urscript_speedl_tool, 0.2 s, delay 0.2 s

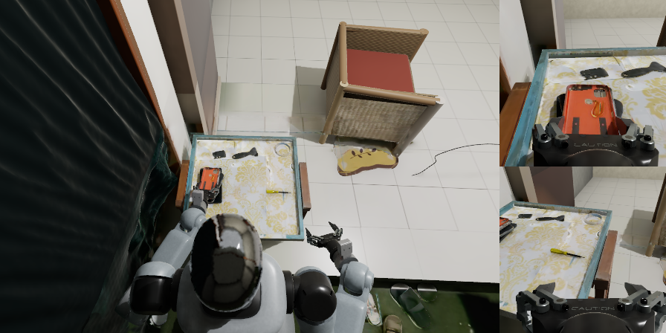R 281 1162 381, -22 58 78, 97 2 25, 101. L -195 1282 633, 9 54 84, 99 0 -10, 76. Camera 1332, 0 87 49, 100 0 0

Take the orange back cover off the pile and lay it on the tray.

speedl(in_tool([0.000, 0.000, 0.000, 0.00, 0.00, 0.00]), a=5) # right
rq_move(0) # right
speedl(in_tool([0.043, 0.001, -0.033, -0.01, 0.00, -0.01]), a=5) # left
rq_move(168) # left
